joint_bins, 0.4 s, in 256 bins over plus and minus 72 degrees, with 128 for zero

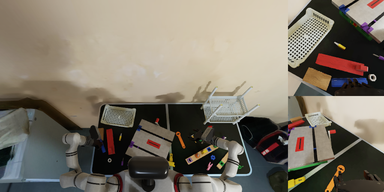R joints 1 88 -65 -80 -96 -86 106, 344 -337 151, 47 52 -71, 78 -63 6, 63. L joints -10 -91 66 94 120 109 -115, 275 338 119, 13 -29 -95, -90 -44 1, 8. Camera -12 21 1329, 50 0 -87, 0 -100 0

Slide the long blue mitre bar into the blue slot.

128 128 128 128 128 128 128 255 116 126 136 137 130 129 95 0
